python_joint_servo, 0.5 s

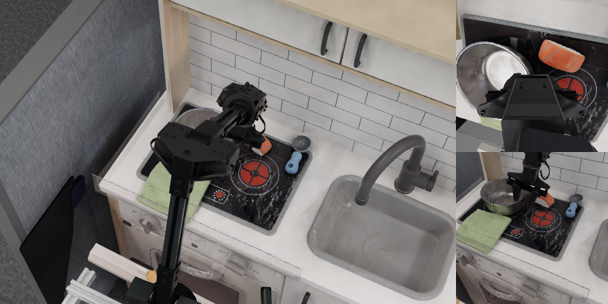R joints 5 24 12 16 55 -15, 348 72 104, -4 20 -98, 19 -96 -20, 33. Camera -312 -254 1190, 49 25 -83, 47 -88 2
arm.servo_j([0.087, 0.413, 0.205, 0.282, 0.960, -0.259])
arm.gripper.move(0.033)

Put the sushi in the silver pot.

arm.servo_j([0.056, 0.355, 0.173, 0.260, 1.045, -0.306])
arm.gripper.move(0.048)
